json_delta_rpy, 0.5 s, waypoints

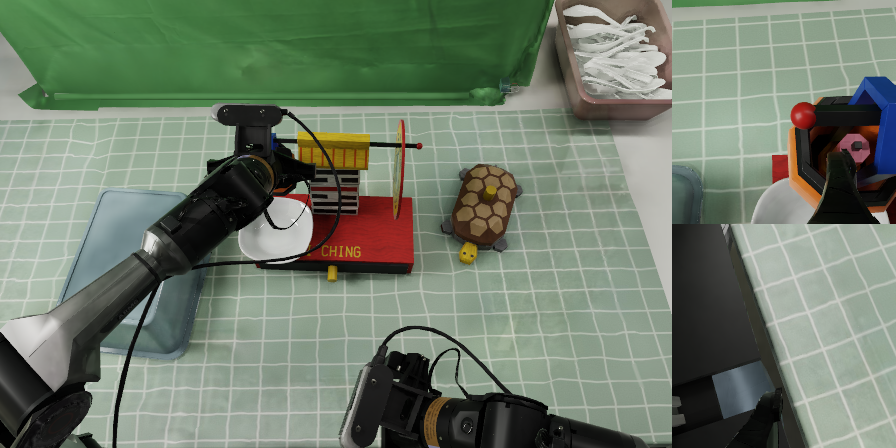R 77 -54 202, 17 54 -82, 95 -30 0, 92. L 423 85 234, 71 -2 -71, -3 -100 0, 26. Camera 6 -30 848, 45 2 -89, 2 -100 -2

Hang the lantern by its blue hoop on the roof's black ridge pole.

{"right": {"position": {"x": -0.2, "y": 0.1, "z": 0.1}, "rotation": {"roll": -0.1, "pitch": 0.0, "yaw": 0.1}}, "left": {"rotation": {"roll": 0.0, "pitch": 0.5, "yaw": 0.0}, "grip": 0.28}}
